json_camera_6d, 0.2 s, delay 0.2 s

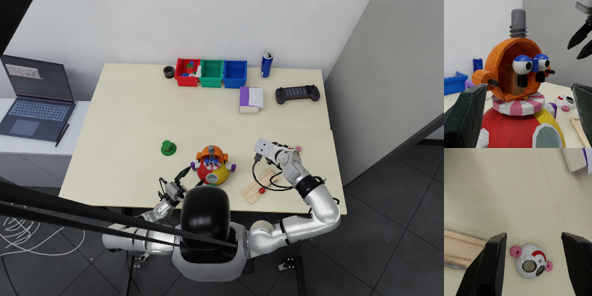R 176 8 957, -21 -20 96, 44 -89 -9, 41. L -96 97 940, 67 -75 3, 71 62 -35, 65. Camera 1058, -2 -47 -88
{"right": {"position": [0.176, 0.008, 0.957], "rotation": [-0.875, -0.399, -0.273, 0.437, -0.895, -0.093], "gripper": 0.041}, "left": {"position": [-0.096, 0.097, 0.940], "rotation": [-0.238, -0.254, -0.938, 0.708, 0.616, -0.346], "gripper": 0.065}}

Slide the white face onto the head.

{"right": {"position": [0.182, 0.018, 0.984], "rotation": [-0.717, -0.653, -0.245, 0.694, -0.702, -0.161], "gripper": 0.040}, "left": {"position": [-0.096, 0.097, 0.940], "rotation": [-0.237, -0.253, -0.938, 0.708, 0.616, -0.345], "gripper": 0.064}}
